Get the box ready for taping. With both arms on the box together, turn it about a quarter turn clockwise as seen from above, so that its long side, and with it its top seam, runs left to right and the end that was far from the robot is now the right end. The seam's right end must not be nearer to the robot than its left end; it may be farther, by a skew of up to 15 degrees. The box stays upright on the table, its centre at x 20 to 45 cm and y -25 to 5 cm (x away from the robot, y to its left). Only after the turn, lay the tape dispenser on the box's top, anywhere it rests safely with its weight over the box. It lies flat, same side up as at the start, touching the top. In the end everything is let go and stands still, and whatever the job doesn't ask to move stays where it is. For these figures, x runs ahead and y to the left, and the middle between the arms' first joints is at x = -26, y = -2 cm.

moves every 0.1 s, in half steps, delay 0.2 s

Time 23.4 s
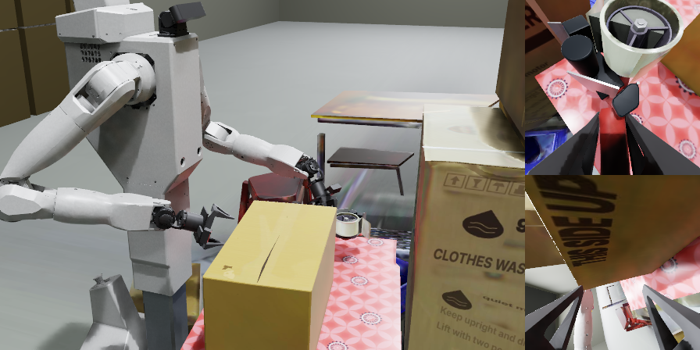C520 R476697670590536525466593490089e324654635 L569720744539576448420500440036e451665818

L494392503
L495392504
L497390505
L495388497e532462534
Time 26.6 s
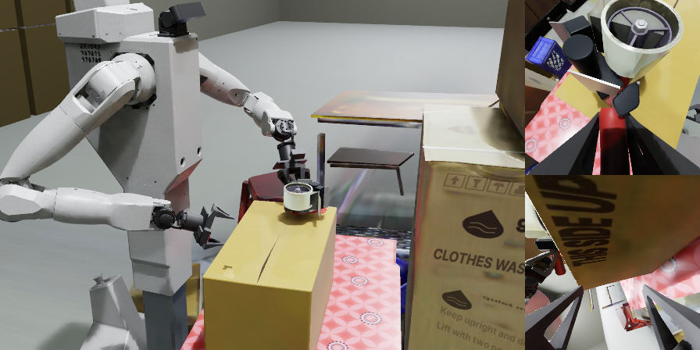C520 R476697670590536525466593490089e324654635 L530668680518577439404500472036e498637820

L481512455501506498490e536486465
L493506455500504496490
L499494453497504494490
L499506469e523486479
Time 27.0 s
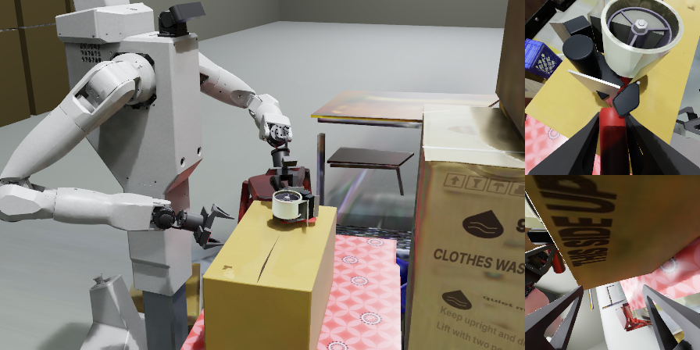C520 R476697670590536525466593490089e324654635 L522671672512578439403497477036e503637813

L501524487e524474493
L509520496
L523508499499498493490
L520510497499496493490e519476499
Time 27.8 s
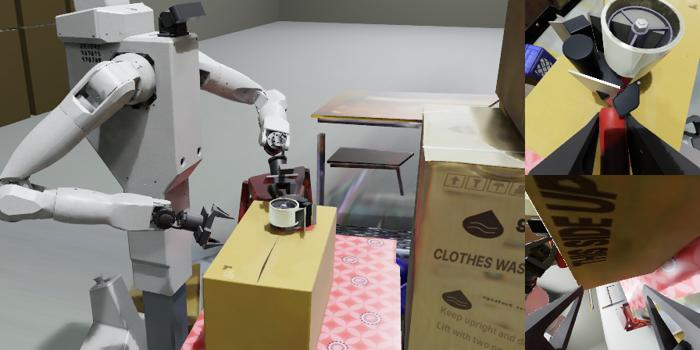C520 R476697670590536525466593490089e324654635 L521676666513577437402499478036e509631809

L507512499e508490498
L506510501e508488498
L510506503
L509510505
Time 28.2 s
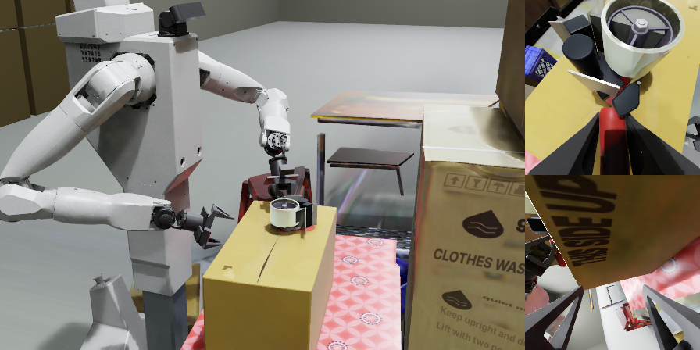C520 R476697670590536525466593490089e324654635 L521676665513576437402499478036e510630809

L507510504
L507510504
L503508504
L503506504
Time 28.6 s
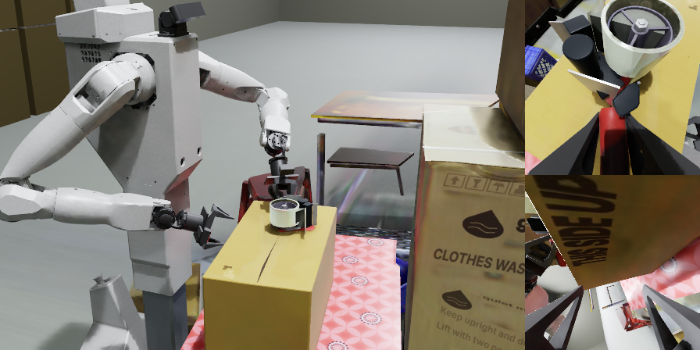C520 R476697670590536525466593490089e324654635 L521676665513576437402499479036e511629808

L503506502
L502506501
L502504501
L503504502
L503504502
L502504501500500500520
L502502501500500500520
L502502501500500500518
L491500500
L491498500
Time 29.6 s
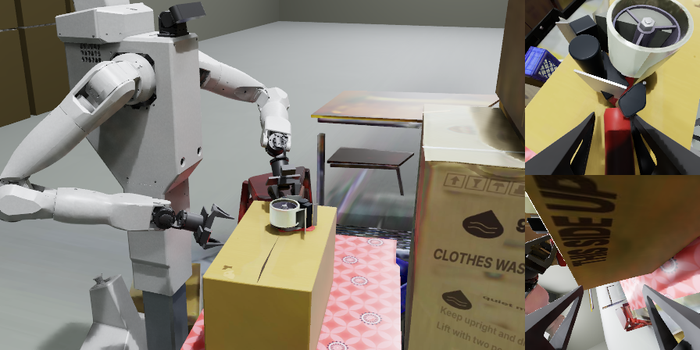C520 R476697670590536525466593490089e324654635 L523676666515576437402501478052e511629808

L493500501
hold
L496478507502500501521
L495454513500500500521
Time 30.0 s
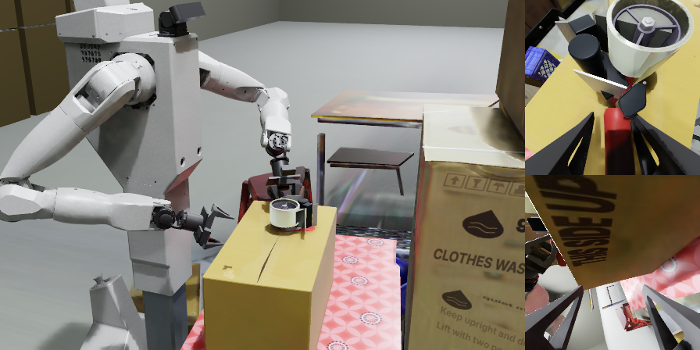C520 R476697670590536525466593490089e324654635 L523677666515576437402501478054e511629809

L495422522500502500512
L504400530e519432531
L507410529e523428529
L507420524e519432524
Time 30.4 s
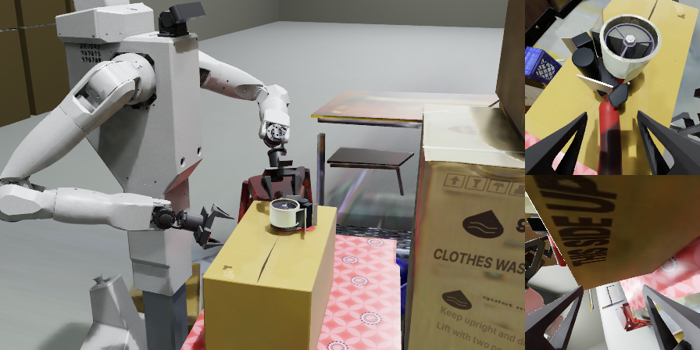C520 R476697670590536525466593490089e324654635 L520667668512577437402498480074e512626811

L508452514
L508484507
L500504504
L498506503
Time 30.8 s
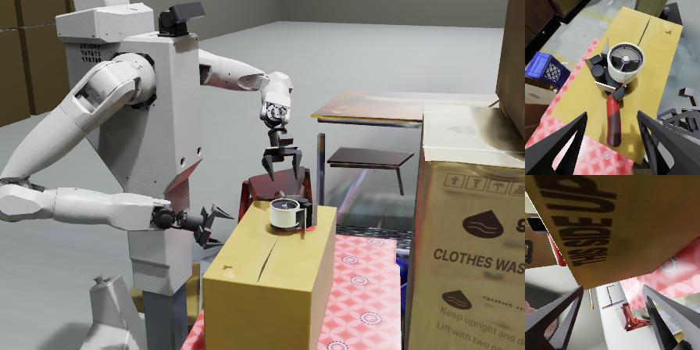C520 R476697670590536525466593490089e324654635 L521654671514576436402500479074e515615814

hold
hold
hold
hold
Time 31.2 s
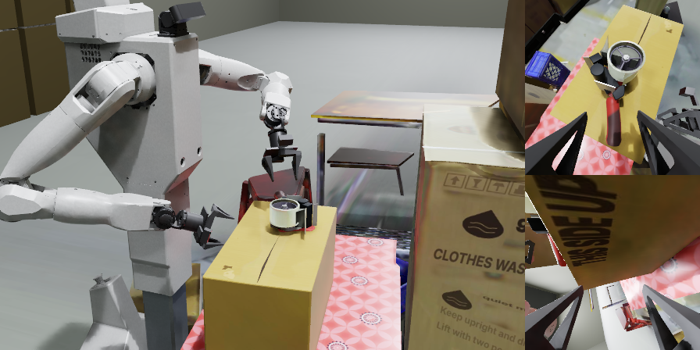C520 R476697670590536525466593490089e324654635 L521654671513576436402500479074e515615814

hold
hold
hold
hold
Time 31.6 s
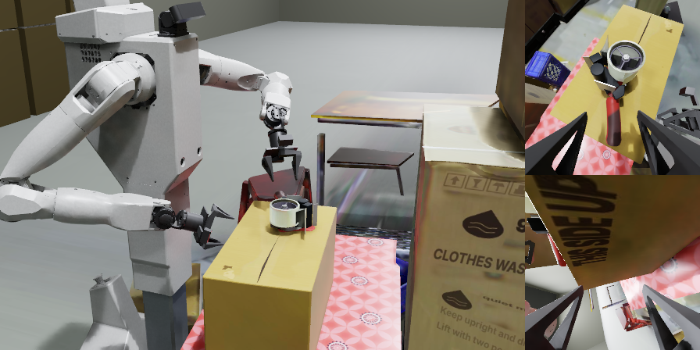C520 R476697670590536525466593490089e324654635 L521655671513576436402500479074e515616814

hold
hold
hold
hold
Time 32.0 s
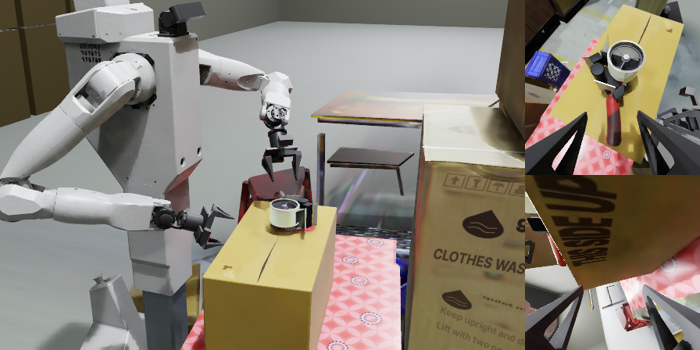C520 R476697670590536525466593490089e324654635 L521655671513576436402500479074e515616814

hold
hold
hold
hold
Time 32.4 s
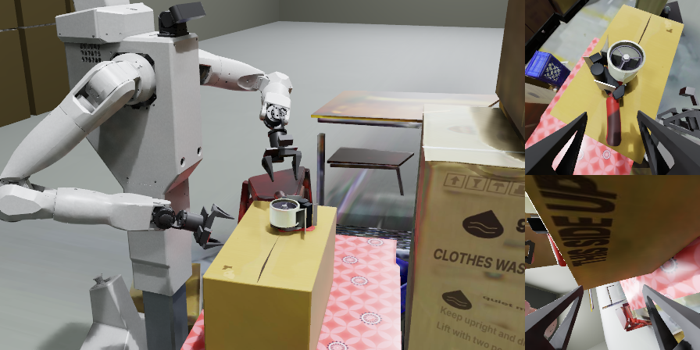C520 R476697670590536525466593490089e324654635 L521655671513576436402500479074e515616814

done
